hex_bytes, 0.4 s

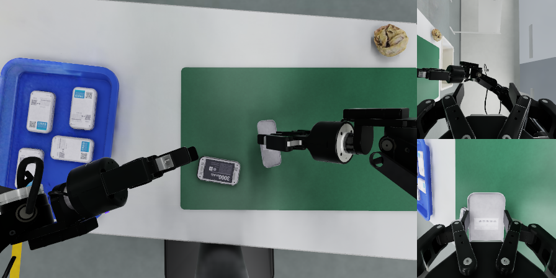R 131 608 10, -63 78 7, 78 62 11, 59. L -28 383 -16, 94 -7 34, -7 -100 0, 76. Camera 695, -1 100 1, 100 1 0

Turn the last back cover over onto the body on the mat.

88531A6BFC8B8C893A639800800800800800800215
